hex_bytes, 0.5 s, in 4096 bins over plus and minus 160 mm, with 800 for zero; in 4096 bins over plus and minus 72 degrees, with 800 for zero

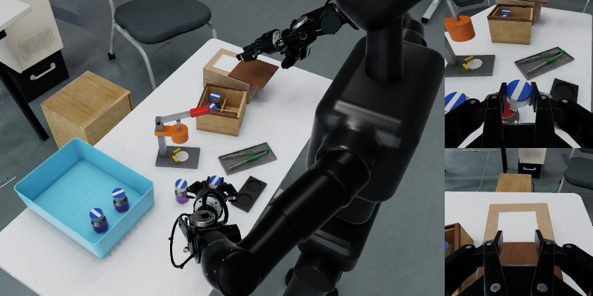R 81 908 1257, -68 62 39, 50 0 87, 48. L -11 959 728, 10 45 88, 99 -1 -11, 35. Camera 1068, 1 75 66, 100 -1 0

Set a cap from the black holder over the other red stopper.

8008008008008008007487297697FE80B7FE7F6FFF
